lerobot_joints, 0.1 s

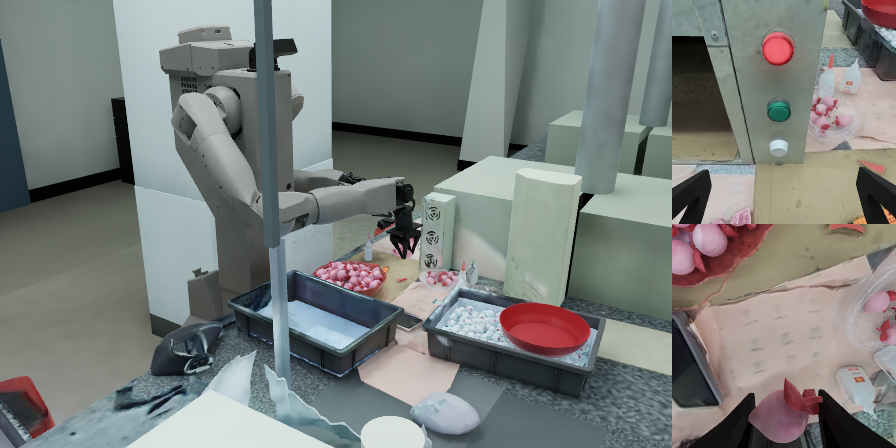R joints -57 -15 77 84 38 9 82, 560 129 165, 11 8 -99, 26 96 11, 39. L joints -40 5 26 -128 14 23 19, 375 391 197, 93 -2 -36, -2 -100 1, 89. Camera 1346 -1466 909, -52 78 -34, 83 55 0
{"right_j1.pos": -56.5, "right_j2.pos": -14.5, "right_j3.pos": 76.9, "right_j4.pos": 83.5, "right_j5.pos": 37.9, "right_j6.pos": 9.4, "right_j7.pos": 82.1, "right_grip.pos": 43, "left_j1.pos": -39.5, "left_j2.pos": 5.1, "left_j3.pos": 25.9, "left_j4.pos": -128.4, "left_j5.pos": 13.8, "left_j6.pos": 23.1, "left_j7.pos": 18.8, "left_grip.pos": 99}

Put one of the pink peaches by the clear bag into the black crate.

{"right_j1.pos": -55.8, "right_j2.pos": -22.9, "right_j3.pos": 77.9, "right_j4.pos": 93.0, "right_j5.pos": 36.5, "right_j6.pos": 8.2, "right_j7.pos": 82.6, "right_grip.pos": 35, "left_j1.pos": -39.5, "left_j2.pos": 5.1, "left_j3.pos": 25.9, "left_j4.pos": -128.4, "left_j5.pos": 13.8, "left_j6.pos": 23.1, "left_j7.pos": 18.8, "left_grip.pos": 99}
